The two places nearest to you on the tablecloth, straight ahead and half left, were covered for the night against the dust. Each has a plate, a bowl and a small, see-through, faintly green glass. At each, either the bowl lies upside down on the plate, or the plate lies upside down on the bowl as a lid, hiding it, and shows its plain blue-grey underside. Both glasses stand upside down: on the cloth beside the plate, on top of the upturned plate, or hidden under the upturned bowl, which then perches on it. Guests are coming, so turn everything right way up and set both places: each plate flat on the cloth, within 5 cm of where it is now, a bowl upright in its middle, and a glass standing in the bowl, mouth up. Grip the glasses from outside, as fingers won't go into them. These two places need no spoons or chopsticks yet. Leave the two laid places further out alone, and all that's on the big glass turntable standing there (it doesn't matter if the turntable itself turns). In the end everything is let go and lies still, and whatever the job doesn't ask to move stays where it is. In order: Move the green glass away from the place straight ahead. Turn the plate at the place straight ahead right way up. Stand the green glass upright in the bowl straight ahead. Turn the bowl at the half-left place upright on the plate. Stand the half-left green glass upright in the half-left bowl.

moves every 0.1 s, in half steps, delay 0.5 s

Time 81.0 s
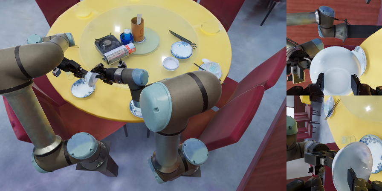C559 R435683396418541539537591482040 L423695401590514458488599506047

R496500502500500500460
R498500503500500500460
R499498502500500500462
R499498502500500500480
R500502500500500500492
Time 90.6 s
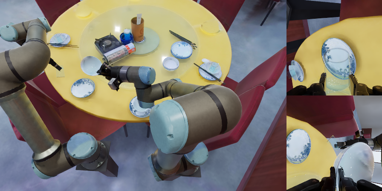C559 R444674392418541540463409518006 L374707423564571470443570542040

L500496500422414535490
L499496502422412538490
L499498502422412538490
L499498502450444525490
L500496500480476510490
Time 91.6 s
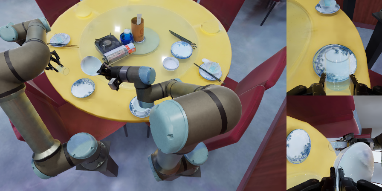C559 R444674392418541540463409518006 L374707423564571470457500410040

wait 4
R493512509497500498493
R468542531492500491493
R436588556483500479493
R406636568478500470493
R387672564475500460493
R380694546478500457493
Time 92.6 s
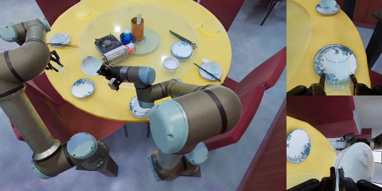C559 R444674392418542539462409518006 L374706423564571470458500409040

R388690526482498455493
R413666508486496463493
R444612500491496475493
R475556496496498489493
R494516498
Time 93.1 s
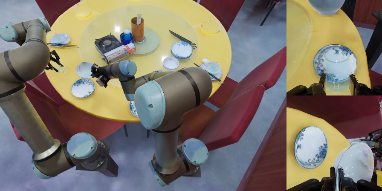C559 R423704405431565531442424531007 L374706423564571470458500409040

R500504500
hold
hold
R502504501
R500504500
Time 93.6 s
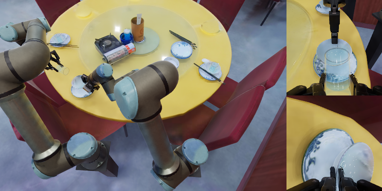C559 R411726406443578525430437534007 L374706423564571470458500409040

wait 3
R500508497502500497493
R499516494502500494493
R497522495502500494493
R497524495502500494493
R497524498
R498522499
R500518500
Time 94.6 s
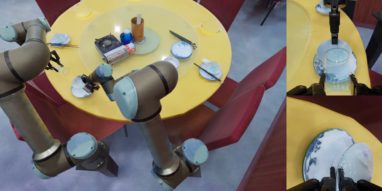C559 R411728405444579526429438534007 L374706423564571470458500409040

R500514500
R500510500
R501508498
R501504498
hold
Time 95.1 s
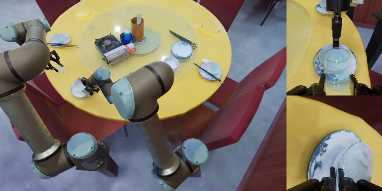C559 R410733405446580527427440533007 L374706423564571470458500409040

R501504498500500500515
R501502498500500500515
R501502498498500499515
hold
R521468489
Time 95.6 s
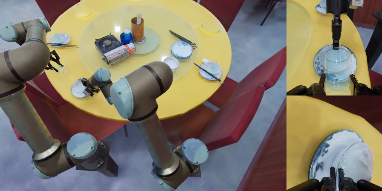C559 R410734405446580527427440533007 L374706423564571470458500409040

R543432480
R511408496502500504540
R464408520503500510540
R425410538504500511540
R428412537504498511540
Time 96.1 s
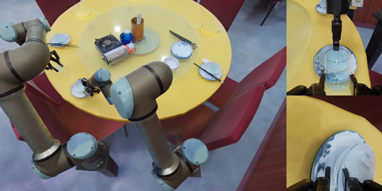C559 R411734404447580526427441533021 L374706423564571470458500409040

R426412536504498511537
R428414537504498511523
R427414535504500511510
R428412537504500511500
R454444523474532520500
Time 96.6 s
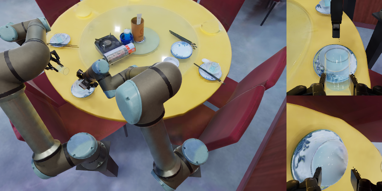C559 R405713407442577528430436532064 L374706423564571470458500409040

R480476510444564530500
R500502497420588537500
R501502498419588538500
R500502500419588538500
R500500500419588538500
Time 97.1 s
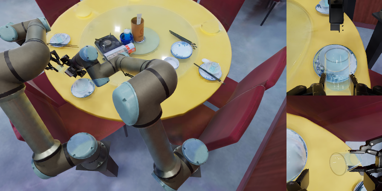C559 R389694416436571530438429533087 L374706423564571470458500409040

R500500500420588537500
R500500500420586537500
R500498500449554523500
R500498500479524511500
hold
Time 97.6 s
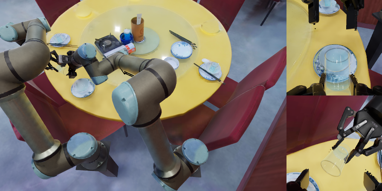C559 R389695416436571530511470595087 L374706423564571470458500409040

hold
hold
hold
R493508502500500500492
R485516503500500500492
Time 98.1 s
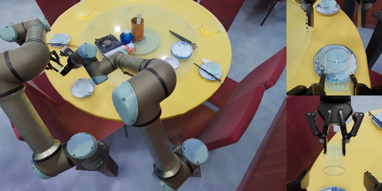C559 R389695416436570530543500590087 L374706423564571470458500409040

R477524507500500500493
R477524507
R477522510
R478522508
R479522511
R479522511
